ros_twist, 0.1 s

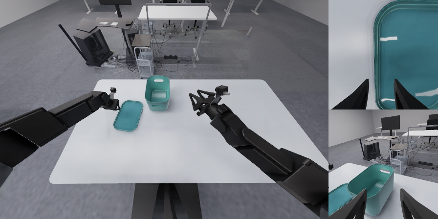R 491 -117 303, 86 51 -8, 50 -86 -10, 47. L 547 360 78, 18 -4 -98, -15 -99 1, 34. Base. Camera 218 25 630, 50 0 -87, 0 -100 0

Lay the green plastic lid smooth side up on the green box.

right_twist: {linear: {x: 0.002, y: -0.005, z: 0.002}, angular: {x: 0.01, y: -0.03, z: -0.02}}
right_gripper: {position: 0.047}
left_twist: {linear: {x: -0.013, y: 0.029, z: -0.007}, angular: {x: 0.04, y: 0.03, z: 0.03}}
left_gripper: {position: 0.036}
cmd_vel: {linear: {x: 0.000, y: 0.000}, angular: {z: 0.00}}
